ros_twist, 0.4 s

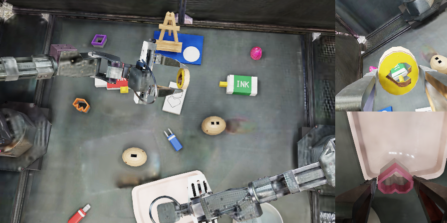R -153 -86 63, 1 1 -100, 97 25 1, 47. L 149 -7 220, 1 -96 -28, -87 13 -48, 52. Camera -149 16 1015, 25 1 -97, 7 -100 1

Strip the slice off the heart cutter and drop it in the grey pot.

right_twist: {linear: {x: -0.003, y: -0.001, z: -0.056}, angular: {x: -0.02, y: -0.01, z: 0.00}}
right_gripper: {position: 0.002}
left_twist: {linear: {x: 0.000, y: 0.000, z: 0.000}, angular: {x: 0.00, y: 0.00, z: 0.00}}
left_gripper: {position: 0.010}
